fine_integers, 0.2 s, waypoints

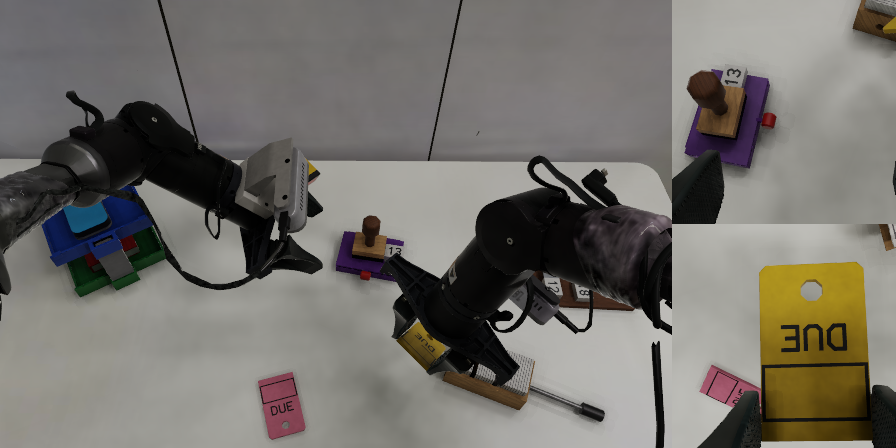R 244 -79 125, -2 27 -96, -71 -68 -18, 45. L 369 42 164, -1 -70 -71, -100 1 0, 74. Camera -2 20 688, 59 -1 -80, -2 -100 0
24415,-7918,12484,-26719,11064,1762,4524,36905,4203,16371,17547,-17646,7187,7395

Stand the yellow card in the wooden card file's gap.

24397,-9125,14698,-23296,13828,3704,4048,36915,4218,16410,17501,-17680,7182,7454
